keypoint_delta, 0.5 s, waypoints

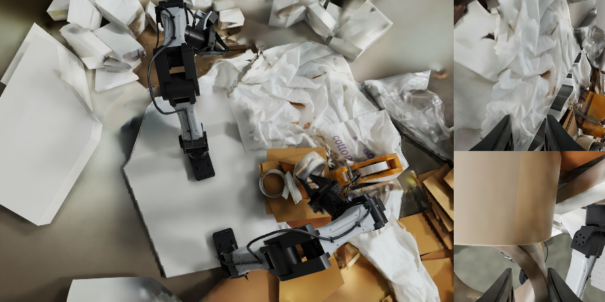R 236 935 140, -52 48 71, -76 12 -64, 25. L -14 933 568, 79 61 -1, 60 -78 -19, 26. Camera 1113, 0 97 23, 100 0 0

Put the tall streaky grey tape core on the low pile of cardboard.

R495499498482504482519498514 L626429401449537405461529471
